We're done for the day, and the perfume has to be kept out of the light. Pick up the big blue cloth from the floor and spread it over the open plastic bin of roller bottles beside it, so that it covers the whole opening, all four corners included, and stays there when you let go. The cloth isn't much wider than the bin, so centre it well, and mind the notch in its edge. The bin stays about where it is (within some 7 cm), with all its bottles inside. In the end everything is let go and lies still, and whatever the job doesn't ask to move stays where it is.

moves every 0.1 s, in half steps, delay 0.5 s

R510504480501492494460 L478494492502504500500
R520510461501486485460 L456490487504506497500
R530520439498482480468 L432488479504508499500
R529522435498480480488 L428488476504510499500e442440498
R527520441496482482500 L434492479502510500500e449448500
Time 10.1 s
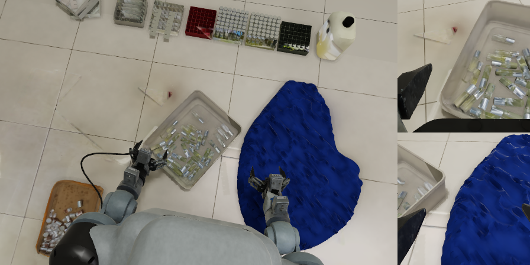C578 R564781279502562579600500498102e565698136 L457779301525560576595501468102e410700164

R527520441496482482500 L436494479502510500500
R528518439500478482500 L432490477504508499500
R528520441499482484500 L432492477502508502500
R530522439496482482500 L434492477502508500500
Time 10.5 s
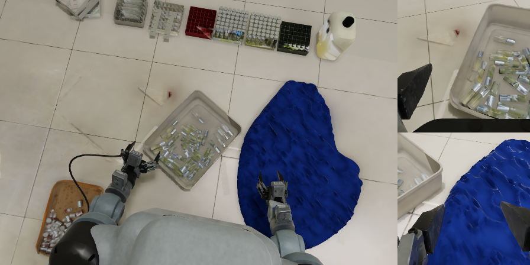C578 R567782272500560580599490508062e570691133 L449776298530557576593500463102e405694162

R530518437498480480500 L430488478504510499500
R530520440498484482500 L432494479502508500500
R528520439498482482500 L432494479502508500500
R529520435500478480500 L430490478504510499500
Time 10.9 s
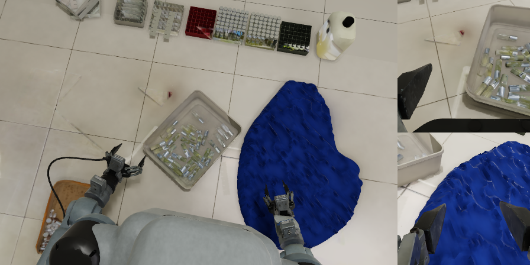C578 R573784262497560580595477521061e577682131 L437774294536555576590500457102e397684162

R528520441498484482500 L435494481502508502500
R528524439496484482500 L435494481502506500500
R525522435498480480500 L436488479504508497500
R525522442498484482500 L439494482502508500500
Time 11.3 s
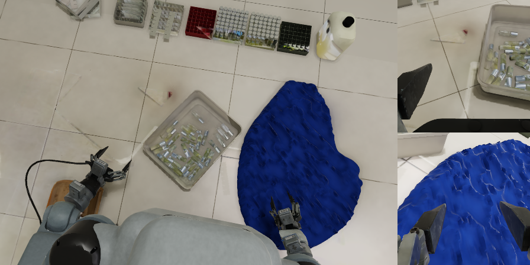C578 R578787251494561579588465533061e581674130 L426771291543552574587499451102e392677163

R522524440499484484500 L446496485502506502500
R521524436500480482500 L448492484502506500500
R523528432498484482500 L450494484502504500500
R520530430496484482500 L450494486502504500500
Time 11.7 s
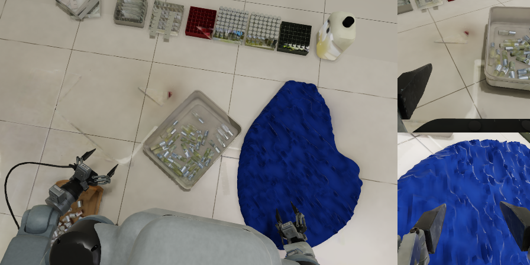C578 R583791238491562578574452546061e584669129 L413767287549548573583499444102e388672164

R518530429498482482500 L452494484502506500500
R516530431499482484500 L450494488
R516532431498484482500e518500508 L452494487502504500500
R516532431498482480500e520502510 L456492487504506497500
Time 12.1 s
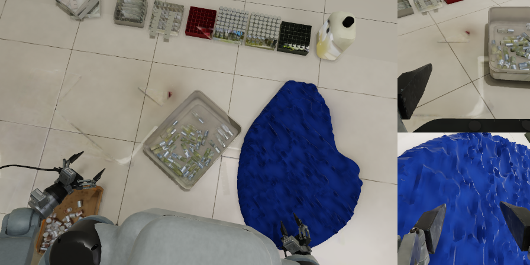C578 R586794229489562578563444554061e585667129 L404766284552546571581500441102e385670166

R511532434497482484500 L457496489502506500500e501520506
R513534436498480482500 L455494489502506500500e505526505
R515534436499476476500 L451490490504506499500
R514526452499484484500 L462494494
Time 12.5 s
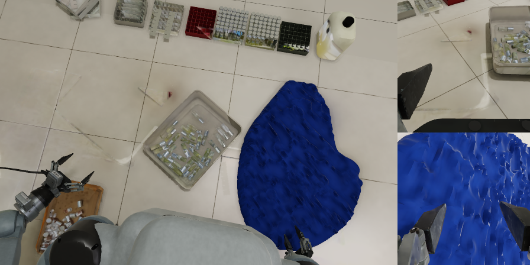C578 R589799216487564576548437561061e585666129 L396764281556545570578500438102e383669168

R512528459498492490500 L462494496502502500500
R509532463500492492500 L463492491502504500500e504524507
R508534460498494492500e506526511 L458494493502504502500e504526507
R508526468499496494500e508518511 L469494496
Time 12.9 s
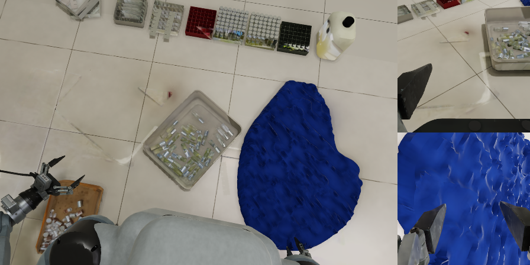C578 R591805204485565574529431567061e587668131 L389762278560542568575500434102e382672170

R504526481 L474496495
R504526491 L479494496502502500500
R501524496 L481496498
R499520496 L484498499
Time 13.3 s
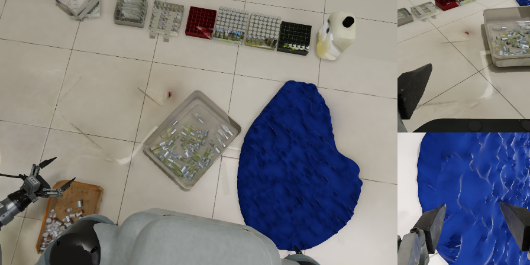C578 R592810196485567573518429568061e587671132 L382761276563541566572501431102e381674172

R499518496 L487496499502502500500
R502516498 L487496499
R501516496 L485496499
R499514496 L487498499
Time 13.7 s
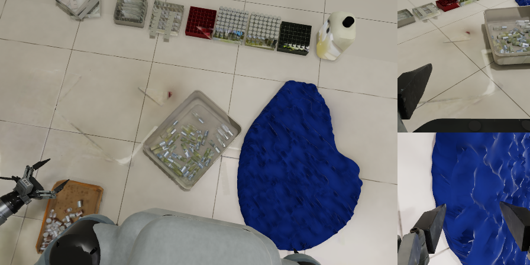C578 R593815193485567573516429569061e588675133 L378760275563540566572501430102e381676173

R499510496 L492498502
R500504498 L496498503
hold
hold
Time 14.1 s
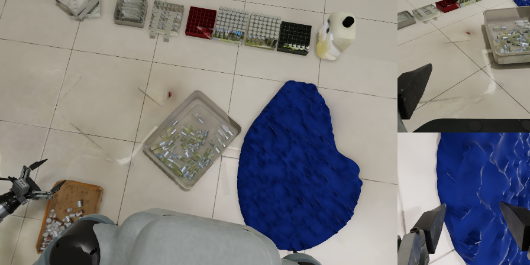C578 R593818193485567573516429569061e587678134 L376759275564540566571501430102e380677175

hold
hold
hold
R490516492
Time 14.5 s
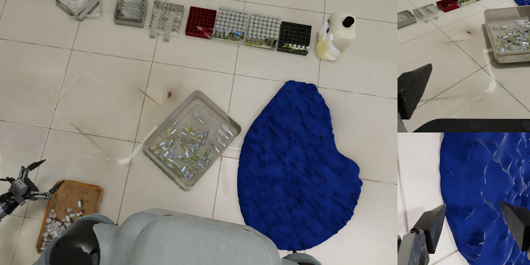C578 R593820193485567573516429569061e587680135 L374759274564540566571501430102e380677175

R483526485
R480530484498498500500
R490520490
R497516505
R498514511
R499512513
R498510511
R497508507
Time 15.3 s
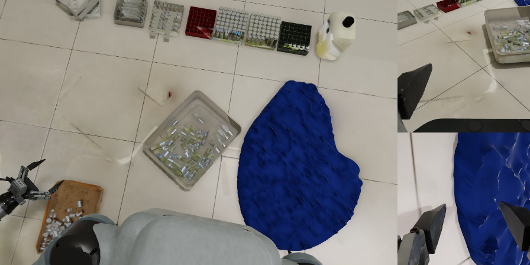C578 R590824191484567572515430569061e585684135 L374759275564540566571502430102e380677175

R497510507
R500512508
R500508508
R501504504500500500460
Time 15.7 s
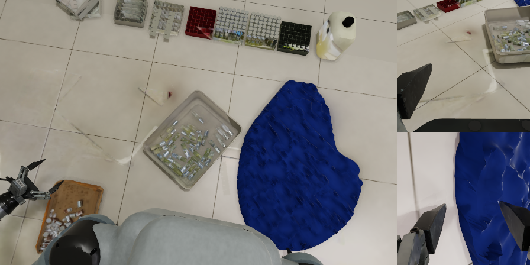C578 R590826192484567572515430569061e585686136 L374759275564540566571502430102e380677175

R500502500500500500460
R500502500500500500460
R498500500500500500469
R498500500500500500480
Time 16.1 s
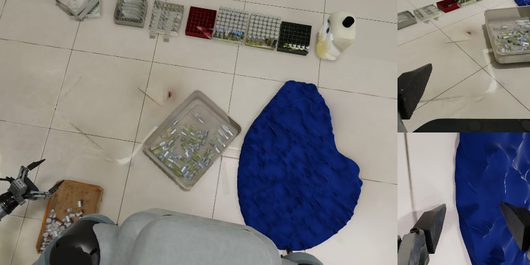C578 R589828194484567572515430569061e584688137 L374759275564540566571502430102e380677175

R500500500500500500493
hold
hold
hold
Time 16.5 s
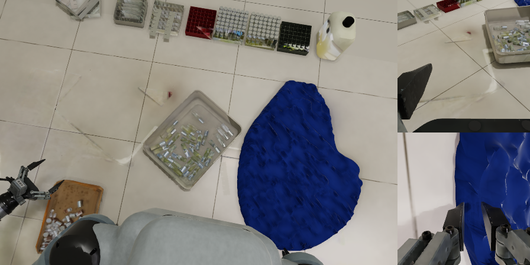C578 R589828194484567572515430569014e584688137 L374759275564540566571502430102e380677175

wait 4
R510480500494500501530
R520462500490500502530
R514472509494500501536
R499494516500500502519
R495506513500500502510
R500508508
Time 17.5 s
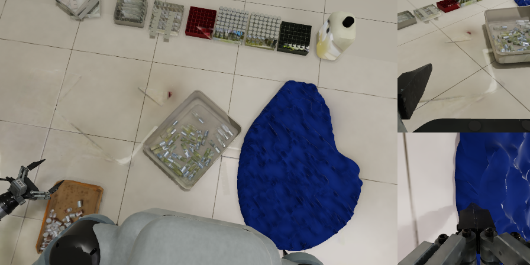C578 R590828194484569571516431571005e585687137 L374759275564540566571502430102e380677175

R499508506
R501506504
hold
hold
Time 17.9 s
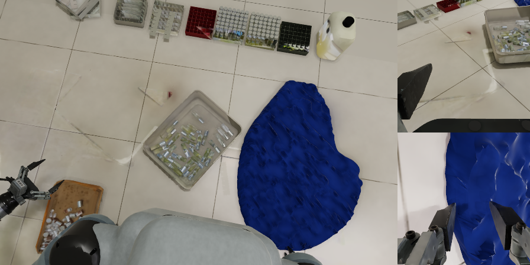C578 R591824195483570569516433572040e587682136 L374759275564540566571502430102e380677175

hold
R500504502
R499506504500502498500
R499508506
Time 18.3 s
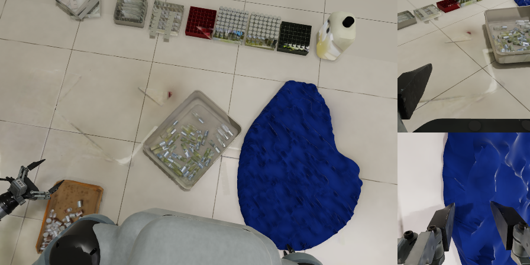C578 R591826197483570569516433573041e587684136 L374759275564540566571502430102e380677175

R498506509
R500506510
R500508508
R500508508
R499508506
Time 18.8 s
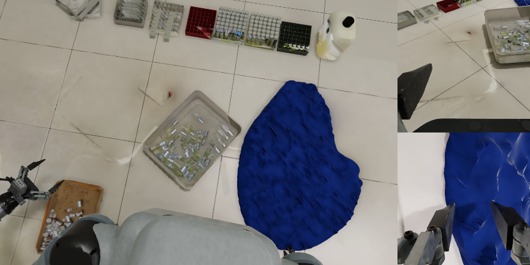C578 R591827197484571569516433573041e587684136 L374759275564540566571502430102e380677175

R499508504
R499508506
R500508508
R500500500
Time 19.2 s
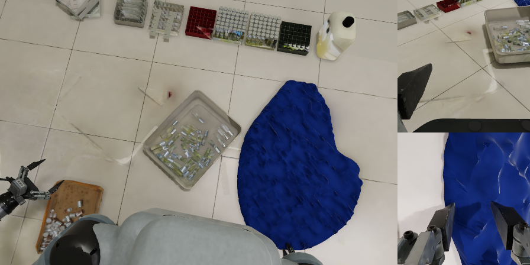C578 R591828198484571569516433572041e586686137 L374759275564540566571502430102e380677175

R500500500
R500498500
hold
hold
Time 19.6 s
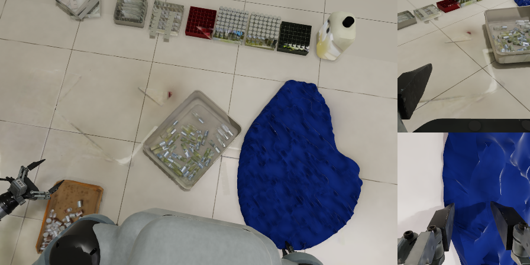C578 R591829199484571569517433572041e586687137 L374759275564540566571502430102e380677175

hold
hold
hold
hold
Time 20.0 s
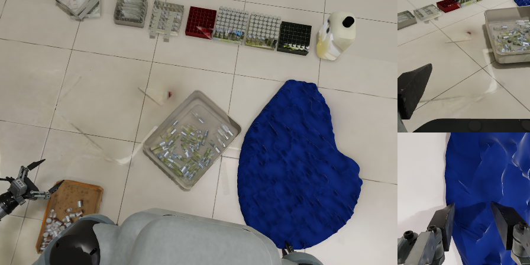C578 R590829199484571569516433573041e586687137 L374759275564540566571502430102e380677175

hold
hold
hold
hold
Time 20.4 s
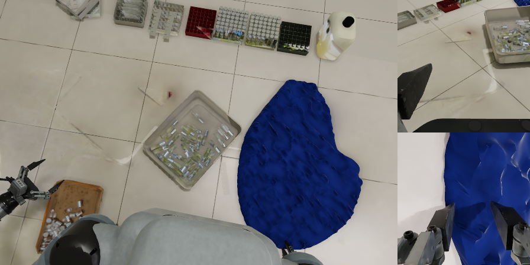C578 R590829199484571569516433573041e586687137 L374759275564540566571502430102e380677175

hold
R500500500500500500460
R500500500500500500460
R500500500500500500470
R500500500500500500490
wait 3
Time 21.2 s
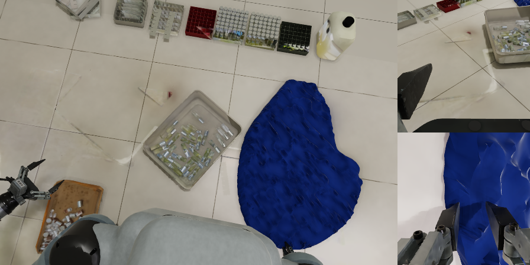C578 R590829200484571569516433573010e586686137 L374759275564540566571502430102e380677175

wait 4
R495496487510500500520
R493492477516500499520
R491502465512500498517
R494502471509500496505
R496500482508500498500
R495506485514500497510
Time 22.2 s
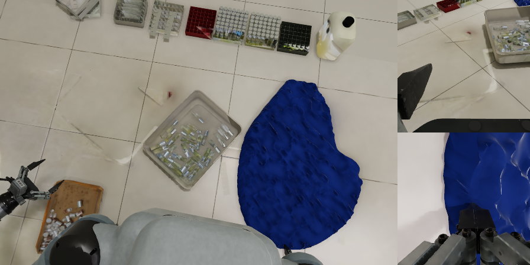C578 R591828200484569570516432571002e585687137 L374759275564540566571502430102e380677175

R494512489522500495510
R493518485518502496508
R501520484506502499500
R502516489
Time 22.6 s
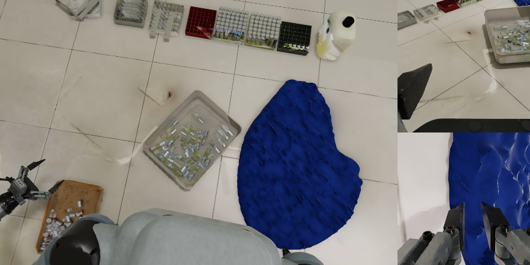C578 R589826196485563577514425564020e583691138 L374759275564540566571502430102e380677175

R499510496
R496504499
R496502499
R498502498
